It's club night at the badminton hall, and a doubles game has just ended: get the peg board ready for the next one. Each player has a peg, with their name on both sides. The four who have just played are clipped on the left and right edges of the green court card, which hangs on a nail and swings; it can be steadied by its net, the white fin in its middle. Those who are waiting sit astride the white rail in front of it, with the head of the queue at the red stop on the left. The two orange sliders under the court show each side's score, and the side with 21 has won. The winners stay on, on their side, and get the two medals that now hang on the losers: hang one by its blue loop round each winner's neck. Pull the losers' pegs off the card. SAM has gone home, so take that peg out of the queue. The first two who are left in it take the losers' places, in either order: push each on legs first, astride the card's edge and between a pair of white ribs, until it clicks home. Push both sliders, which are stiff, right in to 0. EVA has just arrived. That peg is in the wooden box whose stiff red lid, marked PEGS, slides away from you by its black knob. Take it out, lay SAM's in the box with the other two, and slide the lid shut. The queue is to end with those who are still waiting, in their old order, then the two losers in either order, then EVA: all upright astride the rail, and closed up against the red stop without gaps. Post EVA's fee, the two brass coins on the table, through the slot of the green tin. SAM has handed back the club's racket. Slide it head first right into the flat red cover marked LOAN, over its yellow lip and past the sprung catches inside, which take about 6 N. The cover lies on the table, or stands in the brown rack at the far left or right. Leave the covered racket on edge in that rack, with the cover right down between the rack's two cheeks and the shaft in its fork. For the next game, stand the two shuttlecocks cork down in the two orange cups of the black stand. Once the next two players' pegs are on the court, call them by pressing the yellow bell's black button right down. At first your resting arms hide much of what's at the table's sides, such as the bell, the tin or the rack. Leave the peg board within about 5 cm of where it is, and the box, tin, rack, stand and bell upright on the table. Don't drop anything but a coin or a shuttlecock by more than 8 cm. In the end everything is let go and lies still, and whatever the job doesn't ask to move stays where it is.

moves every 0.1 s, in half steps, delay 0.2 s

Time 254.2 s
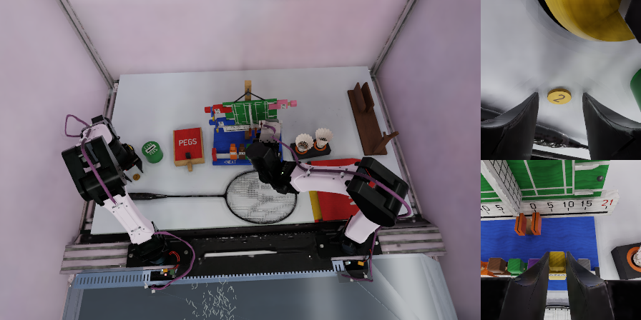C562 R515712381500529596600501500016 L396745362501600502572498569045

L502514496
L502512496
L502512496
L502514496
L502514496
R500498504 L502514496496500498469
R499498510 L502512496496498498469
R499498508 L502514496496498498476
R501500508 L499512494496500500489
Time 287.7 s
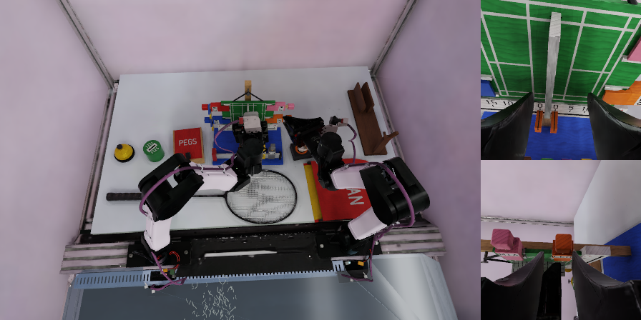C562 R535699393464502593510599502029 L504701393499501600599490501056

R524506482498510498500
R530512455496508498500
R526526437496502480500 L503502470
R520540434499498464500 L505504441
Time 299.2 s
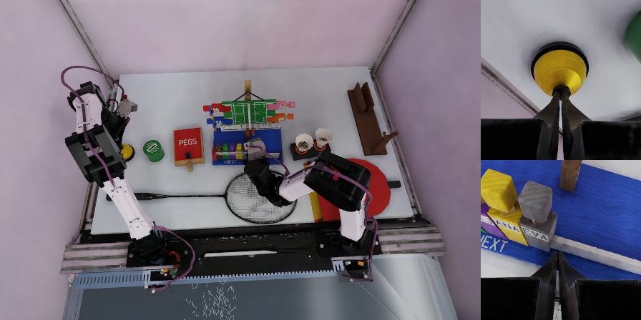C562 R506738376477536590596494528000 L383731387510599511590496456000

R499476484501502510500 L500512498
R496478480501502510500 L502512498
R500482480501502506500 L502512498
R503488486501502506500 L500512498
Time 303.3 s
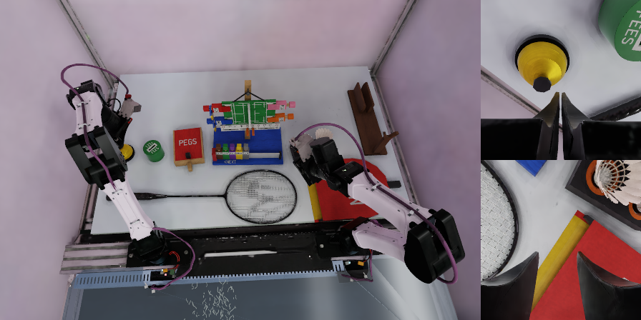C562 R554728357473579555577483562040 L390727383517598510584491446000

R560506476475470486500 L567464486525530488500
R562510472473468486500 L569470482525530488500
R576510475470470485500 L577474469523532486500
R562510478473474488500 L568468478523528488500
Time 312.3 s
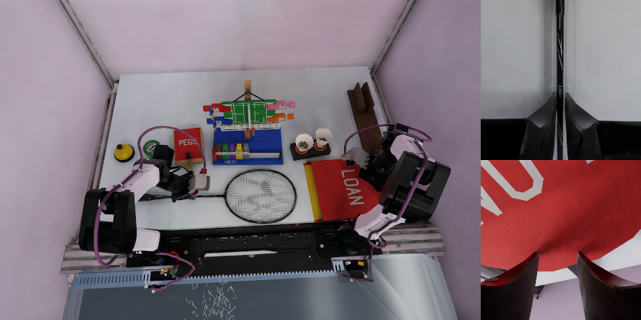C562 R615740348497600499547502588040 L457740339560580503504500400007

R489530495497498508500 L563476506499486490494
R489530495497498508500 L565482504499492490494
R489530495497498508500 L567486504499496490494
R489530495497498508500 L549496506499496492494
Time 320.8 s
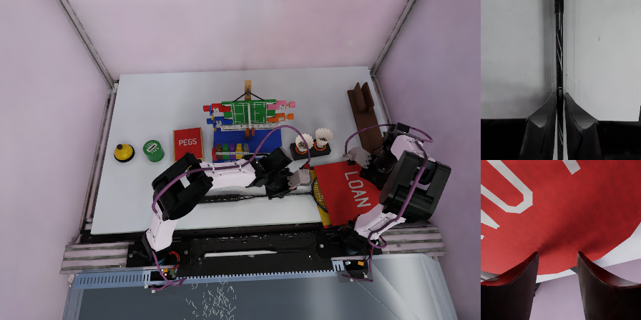C562 R618740349501600500547499588040 L534743340559581498505494400007

R473528486493498515500 L535472527515498485494
R473528486493498515500 L530472525513498485494
R473528486493498515500 L524474524511498487494
R473528486493498515500 L522474522511498487494
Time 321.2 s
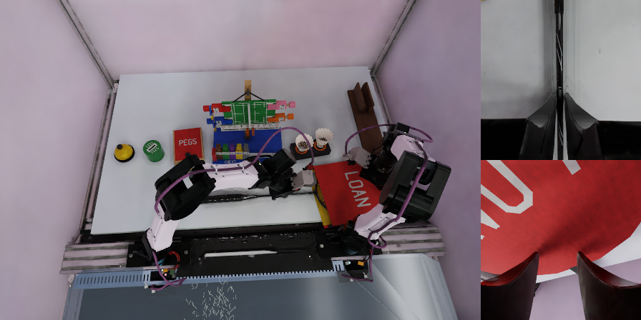C562 R618740349501600501547499588040 L536743341561579501505497400007

R472528484493498515500 L520474520509498487494
R472528484493498515500 L518476516507500489494
R472528484493498515500 L513478513505500491494
R472528484493498515500 L509482509503500494494
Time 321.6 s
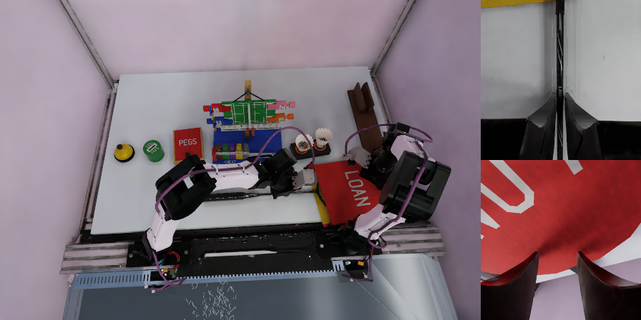C562 R618740349501600501547498588040 L538742342563578503506500400007

R472528484493498515500 L509482509503500494494
R472528484493498515500 L507484507503500494494
R472528484493498515500 L507484505
R472528484491498515500 L504486504
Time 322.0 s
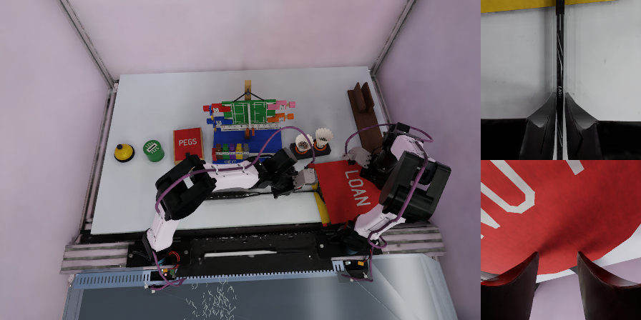C562 R618740350501600501547498588040 L539742343563577504505500400007

R472528484491498515500 L504486504
R472528484491498515500 L506486501
R472528484491498515500 L506488501
R472528484493498515500 L504488502
R472530484493498515500 L504488502
R472530484493498515500 L502490500
R472528484491498515500 L502490500
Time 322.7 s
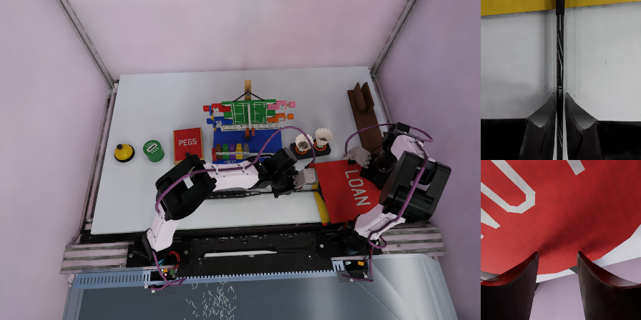C562 R618740350501600501547498588040 L539742343564577504505501400007

R472528484491498515500 L502492498
R472528484491498515500 L502492500
R472530482493498515500 L500492500
R472530484493498515500 L500492500
R472530482491498515500 L500494498
R473528486493498515500 L500496498
R472530484491498515500
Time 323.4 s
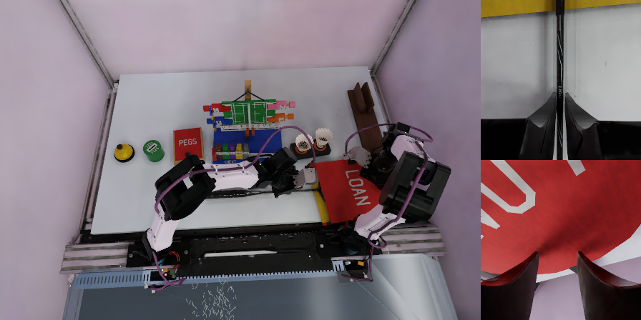C562 R618740350501600502547498588040 L539741343565576505505502400007

R472530482492498517500
R472530482492498517500
R472532482492498517500
R472532482492498517500
R470532483492498517500
R472532482491498515500 L501504492500490500494
R470532483492498517500 L505508487500482498494
R470532483492498517500 L502510480500480500494
R472532482492498517500 L500516478498480500494
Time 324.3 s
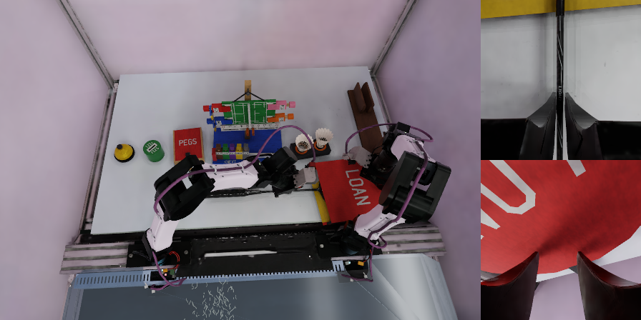C562 R618740350501600502547498588040 L540740343565575505506502400007

R472532484493498515500 L496518478498484502494
R470532485494500517500 L497520484498486502494
R471532487493500515500 L499516490500488500494
R473530490495500514500 L506514495502490498494
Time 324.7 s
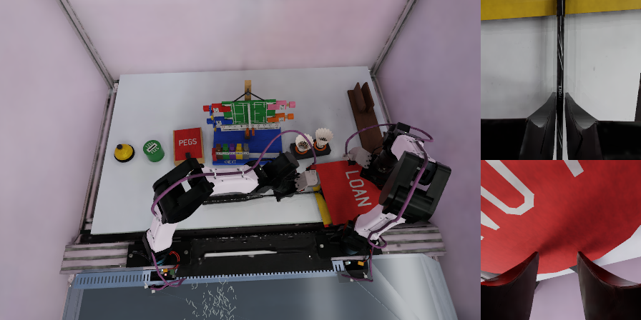C562 R618740349501600500546499589040 L540740340566575508510501401007

R473530490495500514500 L508512499502492496494
R473530490495502514500 L512510503504492496494
R473530490495500514500 L512510503504492496494
R473530490496500516500 L512510503504492496494
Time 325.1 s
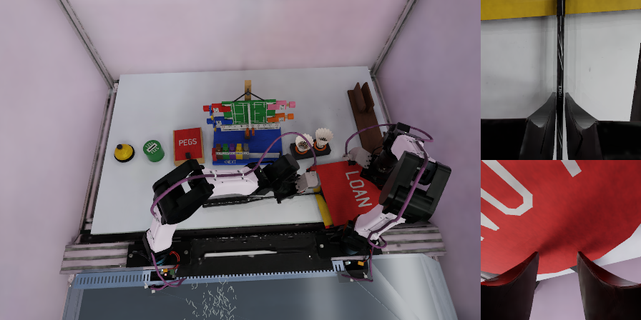C562 R618740349501600500546499589040 L541740339566575508511501401007

R473530488496502516500 L510510503502492496494
R471530489496500516500 L510510503502494496494
R469532487496500516500 L510510503504494496494
R471532489496500516500 L511508505504494496494
R471530491496502516500 L509508507504494496494
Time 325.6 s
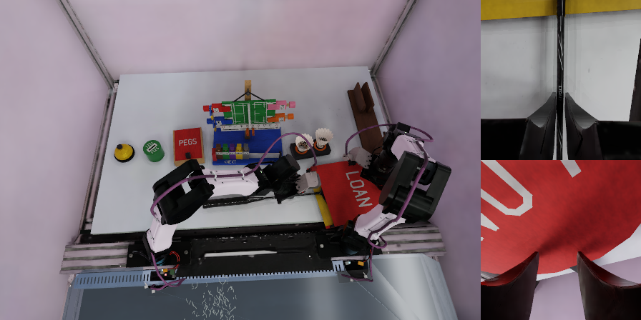C562 R618740349502600500546499589040 L541740339566575509512501401007

R471530491496500516500 L509506509502496496494
R469530489496500516500 L507504511
R469530487494500517500 L507504511
R469530489496500516500 L507502511
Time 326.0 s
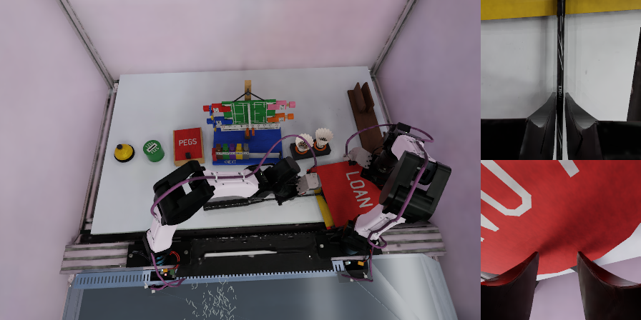C562 R618740349502600500546499589040 L541740338566575509513501401007

R469528489496502516500 L507502509
R469530487494502517500 L509502509
R469530489496502516500 L509502507
R469530489496500516500 L509502507
R468530485494500517500 L509500505
R469528487494500517500 L508498503
R469528487494502517500 L506496503
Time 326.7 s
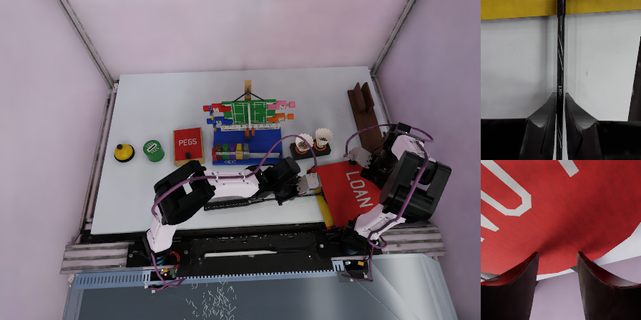C562 R619740349502600501546498589040 L542741338566574510513501401007

R468530485494502517500 L506496503
R468530483494502517500 L506496503
R466530483494502517500 L506496503
R466530485494502517500 L506494503
R468528485494502517500 L506494503
R468528485494502517500 L506494503
R466528485494502517500 L506494503
R466530483494500517500 L506494503
R466528485494500517500 L503496506502496498494
R468528485494502517500 L501500506502492500494
R468528485494502517500 L499502506500490500494
R466528483494502517500 L499504506500488500494
R466530483494502517500 L497504508500488500494
R468528485494502517500 L497502508502490500494
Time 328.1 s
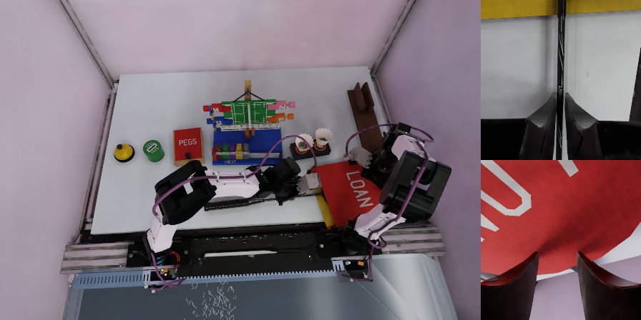C562 R619740349502600501546498589040 L542741338566574510514501401007

R468528485494500517500 L497502508502490500494
R468528485494500517500 L497502508502492500494
R466528485494502517500 L497502508502492502494
R468528485494502517500 L497500508502492502494
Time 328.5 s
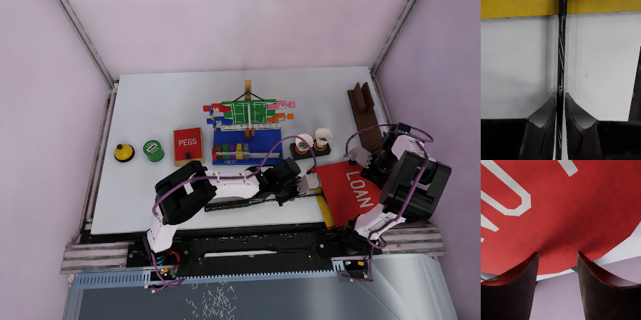C562 R619740349502600501546498589040 L542742338566574511515501401007

R468528485494502517500 L497500508502494502494
R466528485494500517500 L497500508
R466528483494500517500 L497500508
R466528483494502517500 L499500508
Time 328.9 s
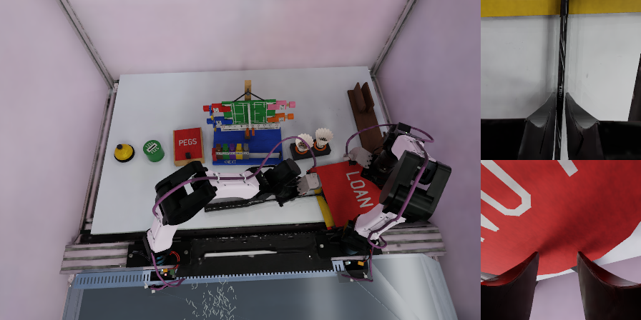C562 R619740349502600501546498589040 L542742338566574512517501401008

R468528485494502517500 L499500508
R469528487494502517500 L499500506
R468528485494500517500 L499500506
R466528483494500517500 L498500504
R466528483494500517500 L498500504
R468528485494502517500 L498500504
R468528485494502517500
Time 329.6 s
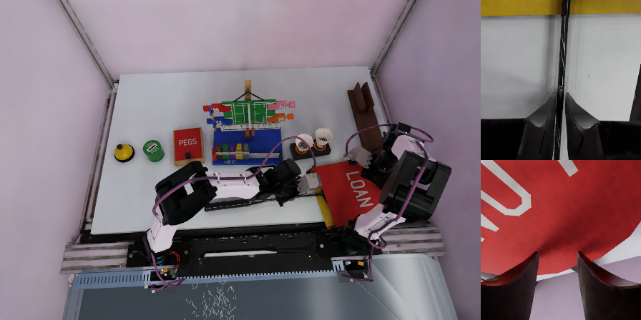C562 R619740350502600501546498589040 L542742338566574513518501402008

R468528485494502517500
R468528483494500517500
R476500484493500513486 L498498502500500500534
R485470485495500509486 L498498502500500500533
R493442487494500503489 L498500498498502500529
R495444484494500501500 L483522469489510511500
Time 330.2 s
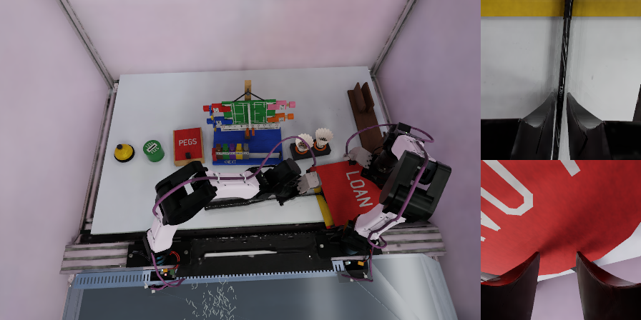C562 R618740350501600502546498589028 L544739343568570520523506403038

R496432502502516496500 L471540450486514517500
R491428513510534495500 L471540450486514517500
R479438510512548499500 L445522451486514519500
R471450509512554501500 L423502451486512521500
